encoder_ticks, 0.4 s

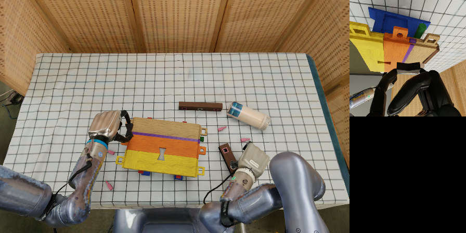R joints 70 -96 9 -113 30 115 -16, 351 -257 105, 40 39 -83, 73 -69 3, 59, tips -26 92 121, -40 139 137, -40 85 90, -52 87 72, -66 87 59. L joints -86 -69 1 -126 -5 81 16, 415 126 209, 9 -68 -73, 99 14 0, 43, tips 18 93 116, 40 128 138, 33 85 81, 45 87 64, 61 89 53. Camera 204 -32 850, 37 1 -93, 1 -100 -1
2843,955,2154,760,2393,3356,1871,59,-26,92,121,-40,139,137,-40,85,90,-52,87,72,-66,87,59,1070,1260,2064,612,1992,2965,2227,43,18,93,116,40,128,138,33,85,81,45,87,64,61,89,53

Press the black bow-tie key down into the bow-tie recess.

2851,905,2198,828,2494,3373,1909,57,-26,91,121,-40,139,137,-40,85,90,-52,87,72,-66,87,59,1023,1176,2043,585,1984,3052,2257,27,18,92,116,39,129,138,33,85,81,45,87,64,61,89,53
